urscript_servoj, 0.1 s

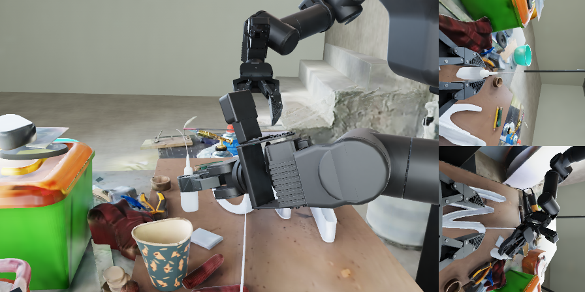R joints 28 -66 2 -129 -27 8 49, 271 -117 176, 4 85 -53, 100 -5 0, 55. L joints 9 30 -22 -115 11 21 -25, 411 29 102, 56 -74 -38, -80 -60 0, 28. Camera 399 690 399, -6 -94 -33, -100 6 1
servoj([0.4890, -1.1468, 0.0271, -2.2592, -0.4731, 0.1480, 0.8489]) # right
rq_move(124) # right
servoj([0.1546, 0.5156, -0.3888, -1.9993, 0.1906, 0.3601, -0.4378]) # left
rq_move(188) # left

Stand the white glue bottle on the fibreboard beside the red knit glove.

rq_move(122) # right
servoj([0.1457, 0.5020, -0.3997, -1.9503, 0.1801, 0.3232, -0.4380]) # left
rq_move(204) # left
